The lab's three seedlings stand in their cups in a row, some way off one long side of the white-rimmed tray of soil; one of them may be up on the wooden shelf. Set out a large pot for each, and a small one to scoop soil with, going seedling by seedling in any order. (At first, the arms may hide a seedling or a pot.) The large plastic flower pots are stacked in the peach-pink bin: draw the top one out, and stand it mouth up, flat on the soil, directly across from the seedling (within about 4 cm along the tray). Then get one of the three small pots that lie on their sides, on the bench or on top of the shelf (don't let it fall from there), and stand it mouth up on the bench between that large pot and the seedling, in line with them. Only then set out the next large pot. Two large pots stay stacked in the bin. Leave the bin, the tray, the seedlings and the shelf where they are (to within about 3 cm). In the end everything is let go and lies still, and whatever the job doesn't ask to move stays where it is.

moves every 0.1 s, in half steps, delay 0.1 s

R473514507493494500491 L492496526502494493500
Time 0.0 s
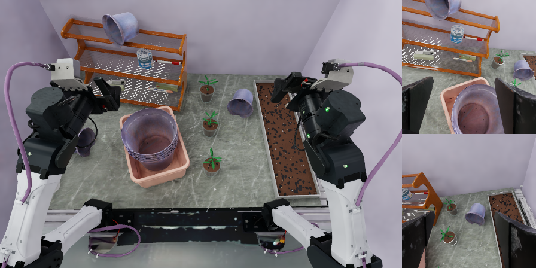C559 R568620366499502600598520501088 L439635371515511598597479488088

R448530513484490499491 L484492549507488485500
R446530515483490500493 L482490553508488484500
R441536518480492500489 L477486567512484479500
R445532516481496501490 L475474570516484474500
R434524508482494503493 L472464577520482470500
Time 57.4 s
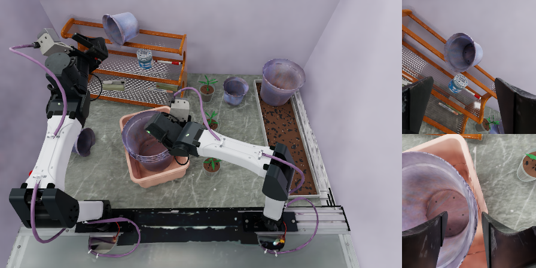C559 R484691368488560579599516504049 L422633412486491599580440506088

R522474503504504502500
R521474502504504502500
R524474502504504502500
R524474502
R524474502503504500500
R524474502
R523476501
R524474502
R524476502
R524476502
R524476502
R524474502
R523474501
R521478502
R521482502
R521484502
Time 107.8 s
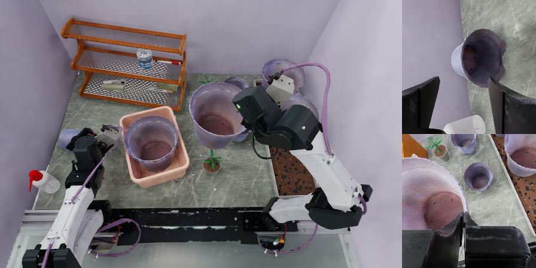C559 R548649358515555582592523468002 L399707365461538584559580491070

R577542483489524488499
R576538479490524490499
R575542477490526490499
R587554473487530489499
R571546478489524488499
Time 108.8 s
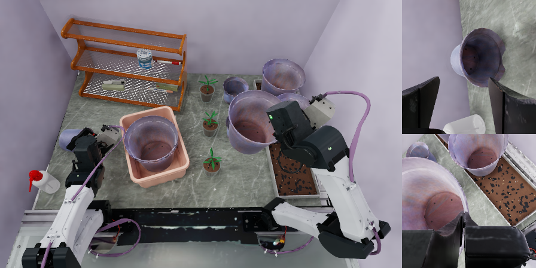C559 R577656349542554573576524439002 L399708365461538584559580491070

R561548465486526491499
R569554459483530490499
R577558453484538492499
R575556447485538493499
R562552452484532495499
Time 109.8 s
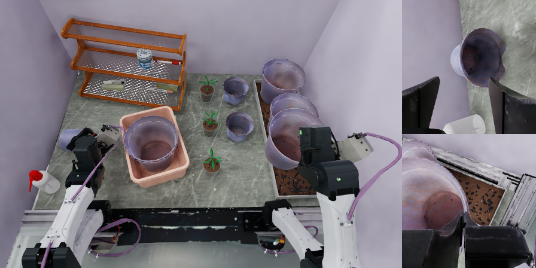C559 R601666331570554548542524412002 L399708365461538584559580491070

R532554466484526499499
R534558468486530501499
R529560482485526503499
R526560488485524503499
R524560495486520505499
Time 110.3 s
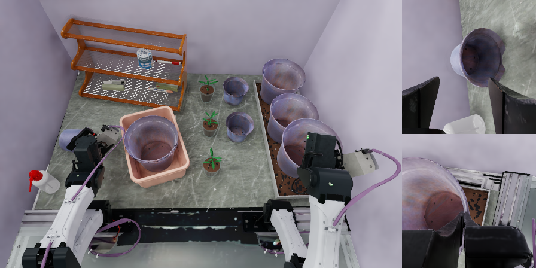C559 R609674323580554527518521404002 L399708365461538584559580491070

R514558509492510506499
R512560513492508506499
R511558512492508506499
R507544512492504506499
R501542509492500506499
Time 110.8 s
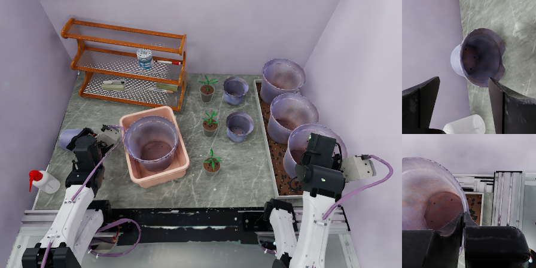C559 R612680324582553521511521403002 L399708365461538584559580491070

R499542506492500506499
R496548505490498507499
R497548502489498508499
R497548502489498508499
R497544502490498507499
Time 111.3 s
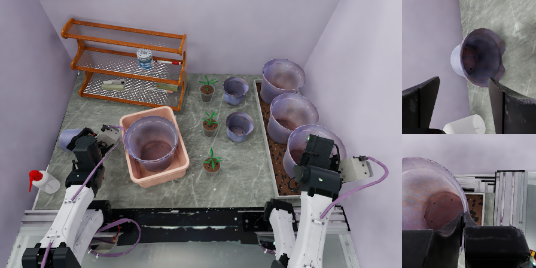C559 R613682324583553520510522403002 L399708365461538584559580491070

R495540504489496508499
R494536505489496508499
R494534505489496508499
R494534502489496508499
R494534502489496508499
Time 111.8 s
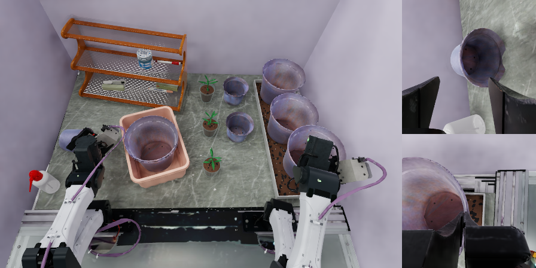C559 R613683324583552521510523403002 L399708365461538584559580491070

R494534502489496508499
R494534502487496509499
R494534502486496508499
R494534502486496508499
R494534502486496508499
R494534499486498508499
R494534499486498508499
R496530501489498508499
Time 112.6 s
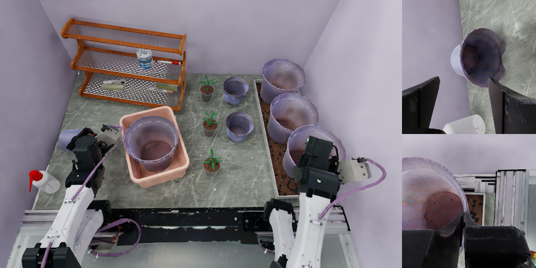C559 R613684324583553521510522403002 L399708365461538584559580491070

R496526501489498508499
R496526501489498508499
R494526502489496508499
R496526501489498505499
R496526501489498505499
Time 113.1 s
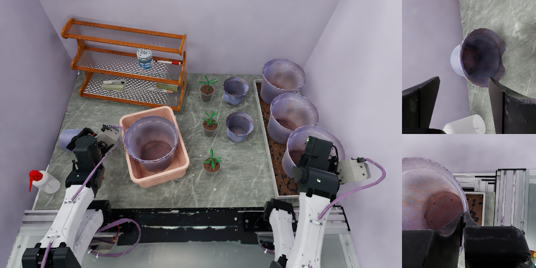C559 R613684325582553521510522403002 L399708365461538584559580491070

R496526501489498505499
R497524500489498505499
R497524500489498505499
R497524500489498505499
R496524501489498505499
R496522501489498505499
R496522501489498505499
R493534498489498505499
R491544494489498505499
R490558493489498505499 L495498521503506500500
R489562491494500505499 L489496543507510500500
R491558491495502504499 L477502554506508501500
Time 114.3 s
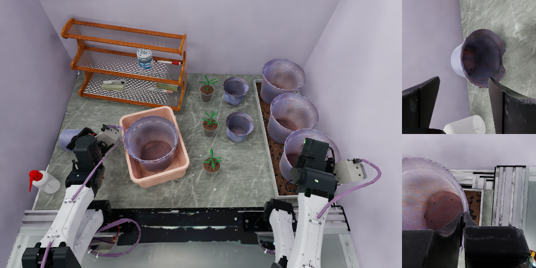C559 R611690324581555520512519403002 L399708367462538585560579491070

R496552495 L467506554504506502500
R500542497 L466500552506504505500
R503534498 L466494552509504506500
R503524498 L471488551510504507500
R503518498 L472488550509504506500
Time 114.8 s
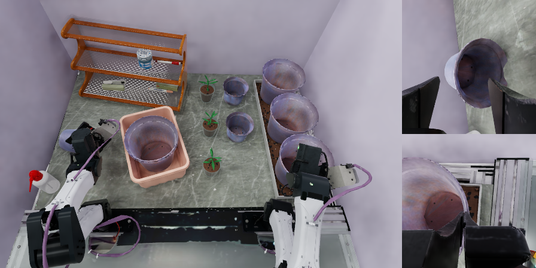C559 R611696324580556521512519403002 L393713376463541583561578489070

R502514496497504500533 L476492542508504507500
R502514496496504501533 L478494534505502506500
R502514493493504500527 L481498521504502505500
R500516490491502501500 L482500516
R493494488490502500500 L484498509501502504460
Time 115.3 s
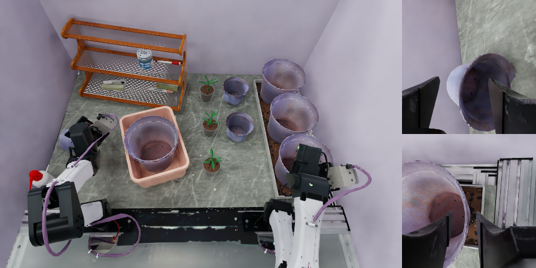C559 R611696325581555522511522403034 L391714382464540584561578490070

R487470485488502501500 L489496505501502504460
R480442483488502501500 L492494503499502506460
R480426475488506501500 L493496500499502506468
R489456468484508499500 L492498499499500506473
R497488462482510499500 L493500498500500503489
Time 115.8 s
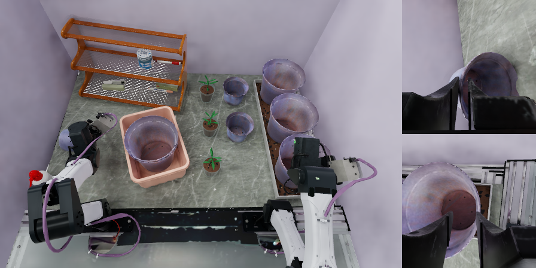C559 R607683328579555528515527405034 L390713383464538585560579491010

R505512459479510498500 L494510495497500502491
R505512466482508499500 L495510494497500502492
R506508474483506497500 L495512494496500501492
R506508478483504497500 L494512492
R505506479483504497500 L493498488494498502492
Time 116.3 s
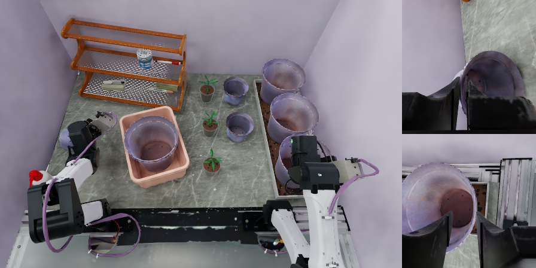C559 R607684325579556524512525404034 L390712383464537585560580491009

R506506481483504497500 L495484484491498501492
R506506481485502496500 L494458482491498501492
R506506481485502496500 L494442482494498502492
R504506482485502496500 L495446484493498500494
R504506482485502496500 L496472481490498500500
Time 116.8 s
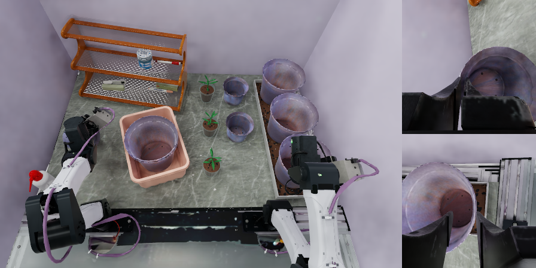C559 R607684325579556524511525404034 L390701383463535586559580493005

R506506481485502496500 L496488481487498499500
R506506481483504497500 L496494481487498499500
R506506481483502497500 L495488484490498500496
R504506482483502497500 L495480486494498502496
R504506482483502497500 L495482486
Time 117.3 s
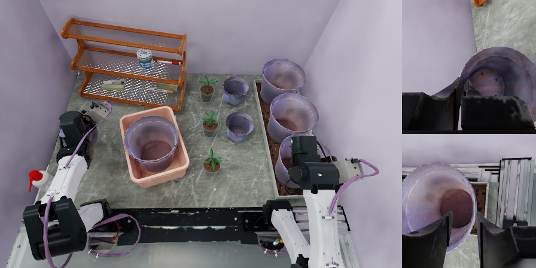C559 R607684325579556524511525404034 L390697383464538585560579490005

R504506482483502497500 L496484488
R504506482483502497500 L495486489
R504506482483502497500 L496484491
R504506482483502497500 L496486491
R504506485486502498500 L496490491
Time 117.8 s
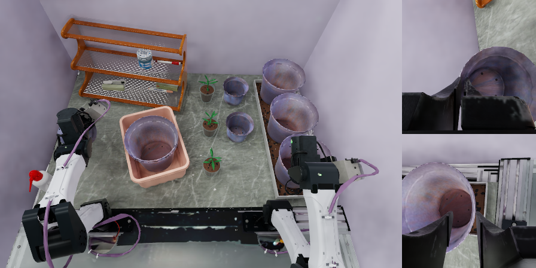C559 R607685324579557522511522403034 L390694382464539585560579489005

R503502488490502497500 L495496489
R503500490 L497498490
R502500493 L496498491
R502498496 L496498491
L496498491
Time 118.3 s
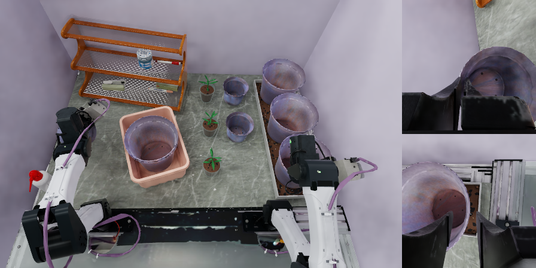C559 R607685323580557519511518402034 L390694382464540584560579489005

L496498491
L496498491
L496498491
L497498492
L496500495
L495504496
L496504498
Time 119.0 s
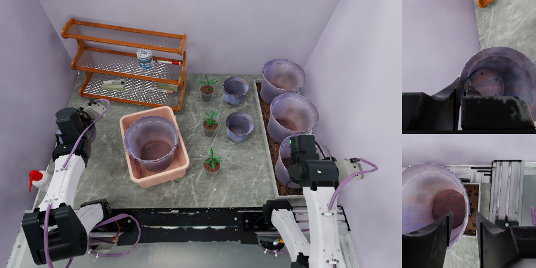C559 R607685323580557519510518402034 L390693382464539585560579489005

L496504498
L496504498
L496502498
L496502498
L496504498
L496502498
L496502498
L496502498
L496502498
L496502498
L496502498
L496502498
L523482511499506498496
L547460523500514493496
L582432537502526489496
L607416548503534483496
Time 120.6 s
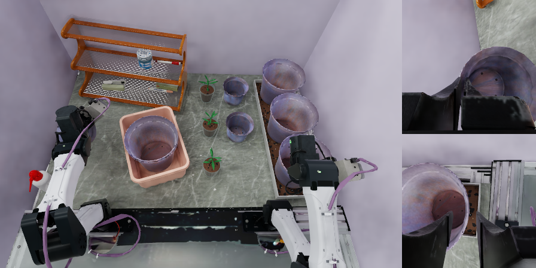C559 R607685323580556519510518402034 L393687384467539586559580487005

L621422548499536478496
L628438543495538476496
L632452538490538475496
L634456531488538474496
L625466525487534475496
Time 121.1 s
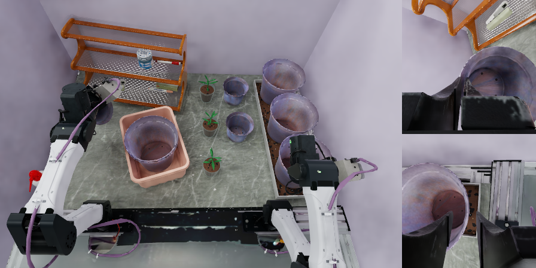C559 R607685323580556519510518402034 L416667393491537593561575476005

L615478518488530477496
L604488513486528478496
L579502509487520482496
L581500510487520482496
L588498508489520481496
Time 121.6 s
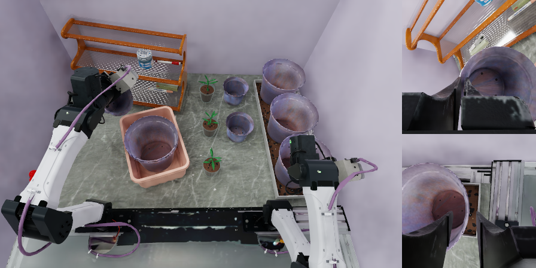C559 R607685323580556519510518402034 L432660396509539592563569464005

L603490509490524480496
L586494506491520481496
L587498503490520483496
L591502503487520482496
L607500504487524482496
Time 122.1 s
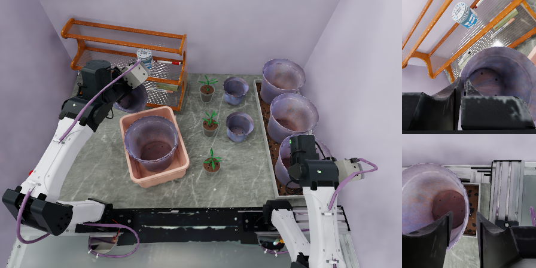C559 R607685323580556519510518402034 L446657397522541589563563455005

L591504503488520484496
L590510498487520482496
L592512494485520483496
L607510494484524482496
L592510494485520483496
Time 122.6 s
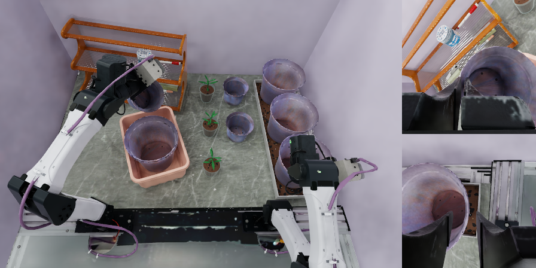C559 R607685323580556519510518402034 L462655397535542583561557445005

L590516491485520483496
L593520489484520485496
L609520487483522483496
L593518489484520485496
L592522487482518486496
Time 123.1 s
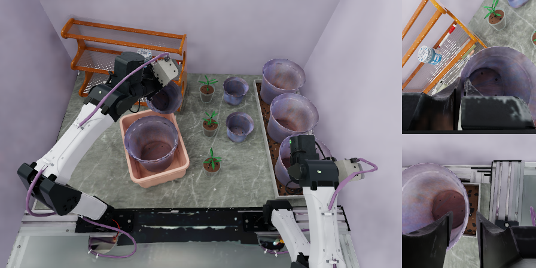C559 R607685323580556519510518402034 L478657396547545576558550435005

L591526483482518486496
L607524481481522484496
L593524482483520487496
L593526482483520487496
L592528480483518487496
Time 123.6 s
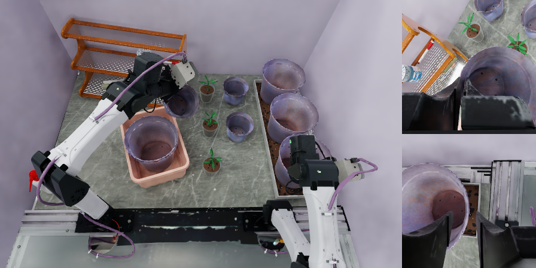C559 R607685323580556519510518402034 L492660395556548568553542426005

L604528476482520486496
L591524478483518487496
L592526480482518486496
L593526479484518485496
L607526477484520485496
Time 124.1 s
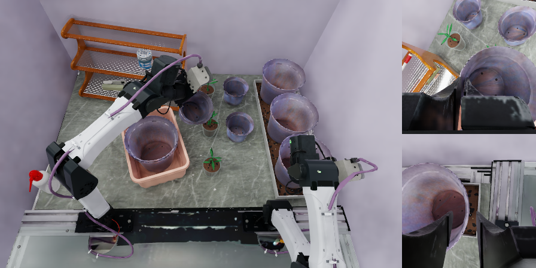C559 R607685323580556519510518402034 L505665392563550559548534419005

L594524476485520486496
L595524478485520486496
L594524476484518485496
L606524472485520483496
L593520474487518485496
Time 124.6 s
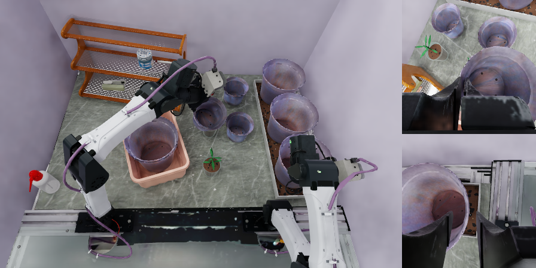C559 R607685323580556519510518402034 L519670389570552549541526413005

L594528469485518486496
L592528470485518486496
L602530467484518485496
L589526470485518486496
L589534462483518487496
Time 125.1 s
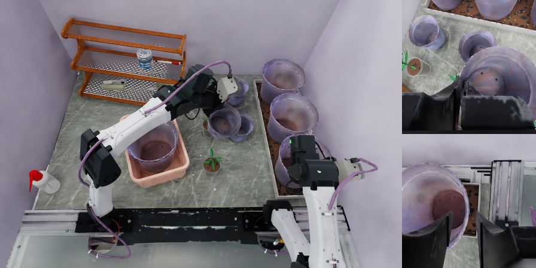C559 R607685323580556519510518402034 L533677385576552538534518408005

L585538457483518490496
L593540454482520489496
L581532458483518490496
L576542452481518491496
L571548451481518494496
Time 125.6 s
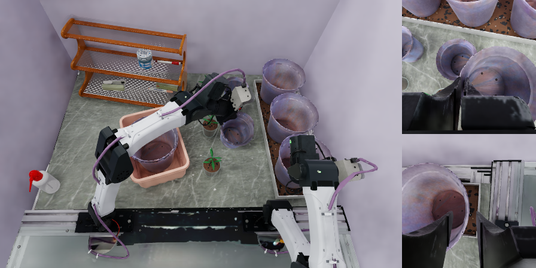C559 R607685323580556519510518402034 L544685380579554528527510404005

L576554445480518493496
L567546449482518493496
L562556442481518494496
L556560441482518496496
L555568440480520497496
